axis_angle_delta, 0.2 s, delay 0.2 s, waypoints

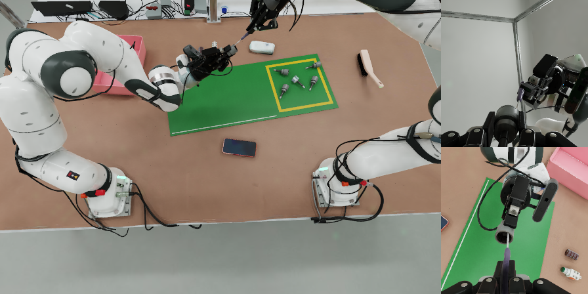R 438 -112 440, -3 48 -88, 88 42 20, 10. L 419 -41 361, 13 -83 55, -10 54 84, 30. Camera -174 26 1018, 31 -2 -95, -4 -100 1

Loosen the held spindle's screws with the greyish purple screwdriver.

right position: -0.3 -0.8 -0.5; rotation: 0.01 -0.91 0.42 3.4; gripper: 0.0
left position: -0.4 -0.7 0.0; rotation: -0.21 0.73 -0.65 5.1; gripper: 0.0
